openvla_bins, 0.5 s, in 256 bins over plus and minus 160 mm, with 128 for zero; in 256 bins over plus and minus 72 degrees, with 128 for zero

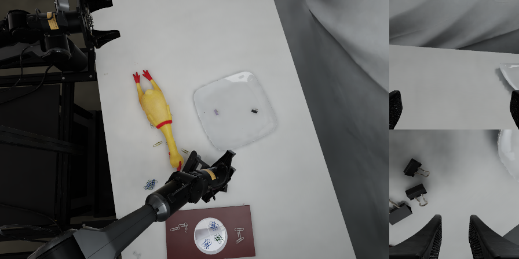R 103 132 684, 56 2 83, 42 -87 -26, 25. L -233 -312 633, 95 -22 23, 27 94 -23, 100. Camera 757, 0 -19 -98

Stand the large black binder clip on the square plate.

116 153 137 98 117 108 63 128 128 128 128 128 128 255
